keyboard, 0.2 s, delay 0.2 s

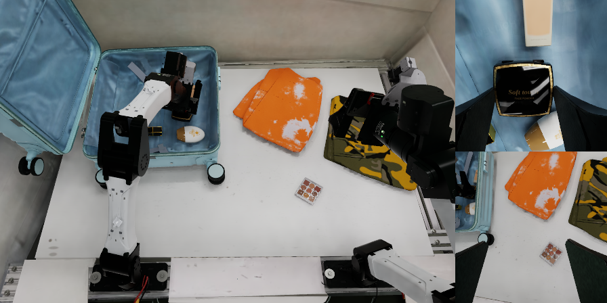R 261 594 433, -20 44 87, 95 30 7, 95. L -162 895 705, 9 85 52, 97 4 -22, 70. Camera 955, -1 86 51, 100 1 0

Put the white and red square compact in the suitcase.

L> z16
